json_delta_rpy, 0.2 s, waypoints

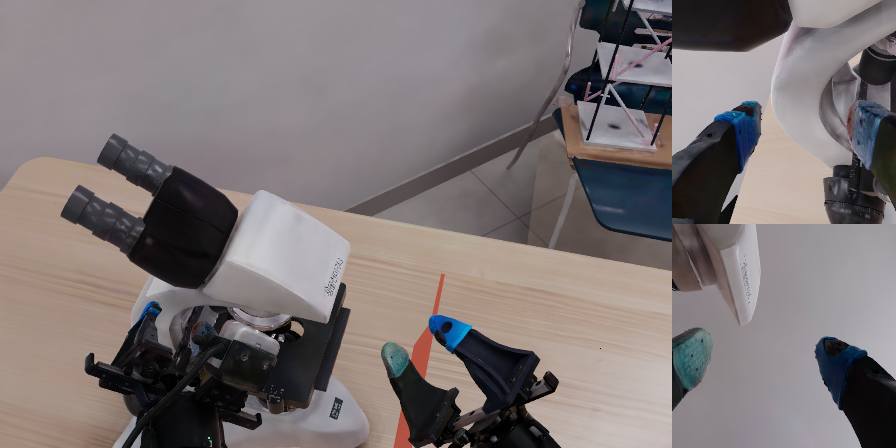R 324 1 272, 39 79 47, 1 -51 86, 56. L 308 211 252, 90 42 -12, 22 -67 -70, 45. Camera -4 -9 798, 63 15 -76, 23 -97 0

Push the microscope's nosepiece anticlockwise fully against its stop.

{"right": {"position": {"x": -7.7, "y": 4.6, "z": -18.8}, "rotation": {"roll": -2.8, "pitch": 3.0, "yaw": 1.4}, "grip": 0.62}, "left": {"position": {"x": -17.6, "y": -2.9, "z": -1.8}, "rotation": {"roll": 0.3, "pitch": 0.4, "yaw": 1.2}, "grip": 0.50}}
